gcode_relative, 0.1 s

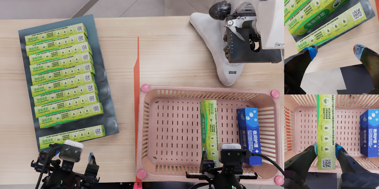R 203 -208 147, 54 -2 -84, -4 -100 0, 26. L 213 171 134, 48 2 -88, -31 -93 -19, 79. Camera 292 -18 714, 13 -1 -99, -3 -100 0

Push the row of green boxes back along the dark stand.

T1 G91 G1 X0.0 Y0.0 Z0.0 A0.0 B0.0 C0.0 S0.2
T2 G91 G1 X-2.0 Y1.9 Z-2.7 A-0.7 B-1.4 C3.4 S80.2
